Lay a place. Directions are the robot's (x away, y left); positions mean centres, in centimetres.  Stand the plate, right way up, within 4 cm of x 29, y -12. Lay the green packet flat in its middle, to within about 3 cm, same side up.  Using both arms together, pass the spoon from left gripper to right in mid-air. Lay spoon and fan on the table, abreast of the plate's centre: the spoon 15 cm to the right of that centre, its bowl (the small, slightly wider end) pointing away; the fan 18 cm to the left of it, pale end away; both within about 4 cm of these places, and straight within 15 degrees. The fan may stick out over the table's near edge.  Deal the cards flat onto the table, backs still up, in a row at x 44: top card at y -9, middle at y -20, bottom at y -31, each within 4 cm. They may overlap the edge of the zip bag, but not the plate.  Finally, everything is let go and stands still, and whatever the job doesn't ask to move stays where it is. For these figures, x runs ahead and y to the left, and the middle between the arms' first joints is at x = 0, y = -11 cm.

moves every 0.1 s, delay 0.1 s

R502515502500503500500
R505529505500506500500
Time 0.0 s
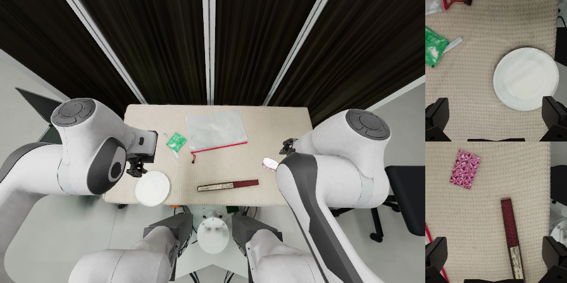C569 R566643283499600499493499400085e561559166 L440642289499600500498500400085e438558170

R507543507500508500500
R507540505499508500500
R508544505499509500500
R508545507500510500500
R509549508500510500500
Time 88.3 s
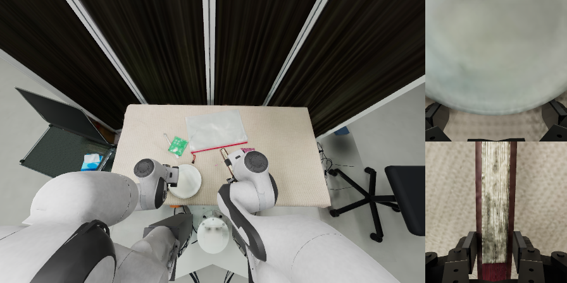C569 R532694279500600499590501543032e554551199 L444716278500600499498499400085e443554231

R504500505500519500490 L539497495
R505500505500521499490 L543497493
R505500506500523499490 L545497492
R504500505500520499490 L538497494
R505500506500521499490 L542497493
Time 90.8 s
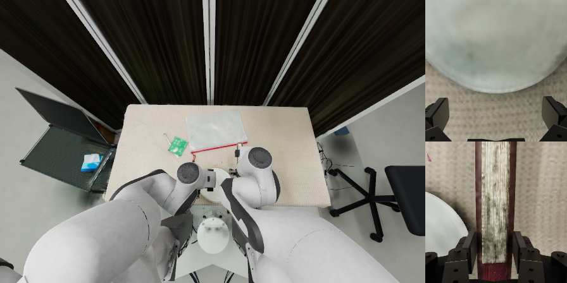C569 R536694282501600500600499499032e552551200 L483704273501600501498501400085e444551216

L491487494
L494489493
L496492492
L496494492
L496495492
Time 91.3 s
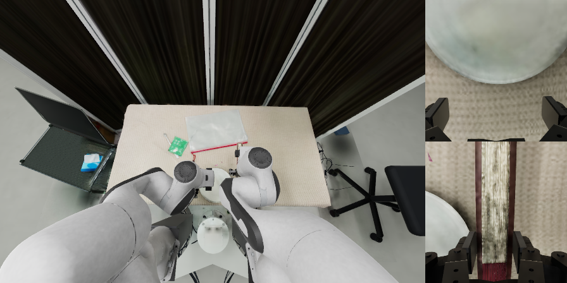C569 R536694282501600500600499498032e552551200 L482701274502600501498501400085e440551213

L496496493
L496496493
L496496493
L496496493
L496496493
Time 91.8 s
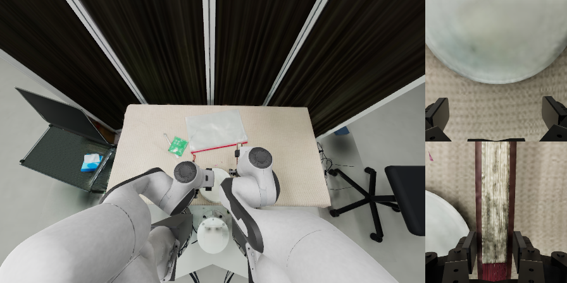C569 R536694282500600500600500499032e552551200 L481701273501600500498500400085e440551213

L497495495
L498496497
L499497498
hold
hold
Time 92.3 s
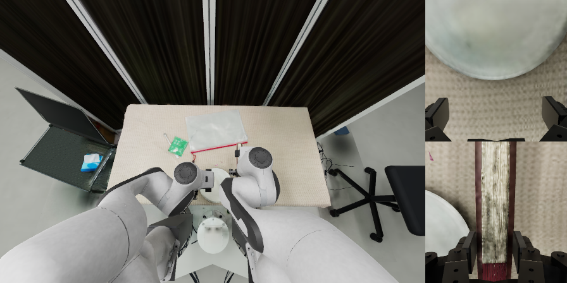C569 R536694282500600500600500499032e552551200 L481700272500600500499500400085e438550211

hold
hold
hold
L491500512497494498495
L483500524494489495495
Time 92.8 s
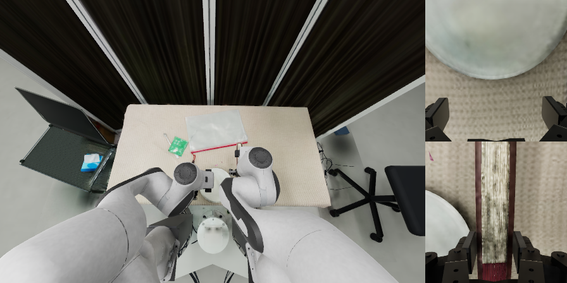C569 R536694282500600500600500499032e552551200 L480700272500600500500500400083e438551211

L481500528493488495500
L478500534492487494495
L478503538491487494495
L481505535492489494500
L479506538491488494500
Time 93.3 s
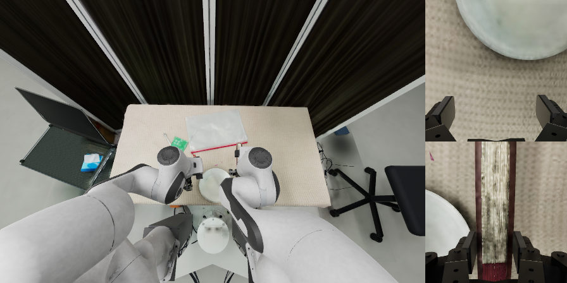C569 R535694282500600500600500499032e552551200 L472699280509599492517491402075e436551214

L477507540490487495500
L480507537492489496500
L477508541492488495491
L474508543491487495491
L475509540492489495493
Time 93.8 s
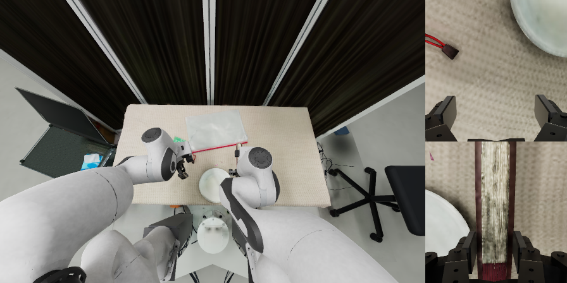C569 R535694282500600500600500499032e552551200 L465698291519597483533478408069e439552222

R486501498 L474509540493489496495
R471503495 L476510538493489495495
R458504493 L477510538493489495500
R461504494 L482511532494492496500
R459505494 L481511533494492496495
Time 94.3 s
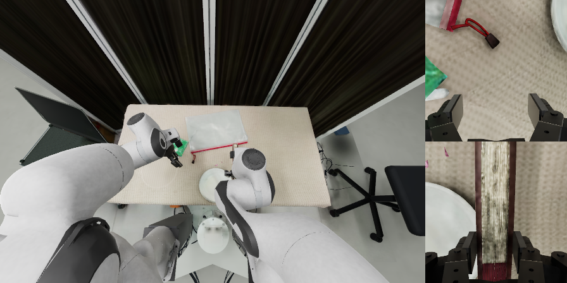C569 R527694280500600500600500501032e551551200 L456697303529593477547466419060e444555233

R457506494 L481511534494491495495
R453507494 L478511537494489494500
R461507496 L481512532495492495500
R460507496 L480513533495491495496
R458508497 L481513534495491495500
